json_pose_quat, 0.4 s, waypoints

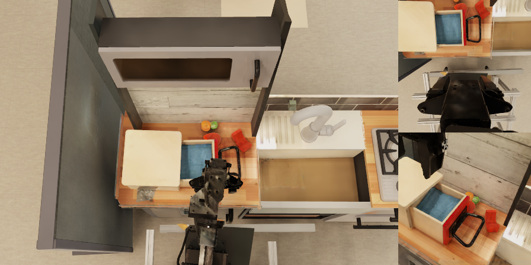R 137 -18 288, 7 -3 -100, 0 -100 3, 51. Camera 1 -1 1062, 31 3 -95, 2 -100 -2
{"arm": {"position": [0.137, -0.018, 0.288], "rotation": [0.016, 0.999, 0.001, 0.034], "gripper": 0.051}}

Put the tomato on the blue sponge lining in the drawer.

{"arm": {"position": [0.268, -0.014, 0.193], "rotation": [-0.014, 0.999, 0.042, 0.017]}}
